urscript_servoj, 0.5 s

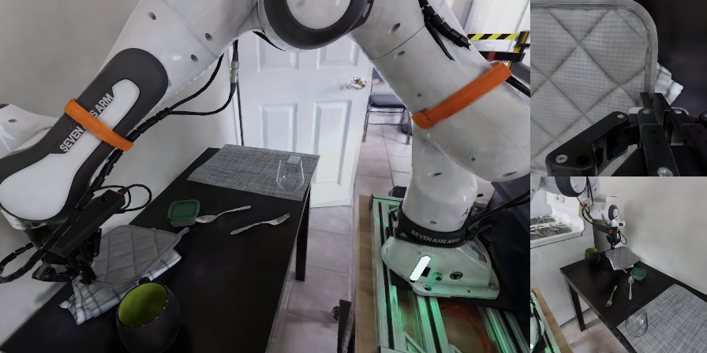R joints 14 43 11 -86 -10 127 26, 652 280 88, -2 0 -100, -3 100 0, 10. Camera 182 496 534, 28 -80 -53, -95 -30 -4
servoj([0.2512, 0.7557, 0.1914, -1.4973, -0.1712, 2.2160, 0.4612])
rq_move(228)

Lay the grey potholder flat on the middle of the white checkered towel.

servoj([0.2805, 0.8468, 0.1719, -1.4227, -0.1878, 2.2549, 0.4962])
rq_move(255)
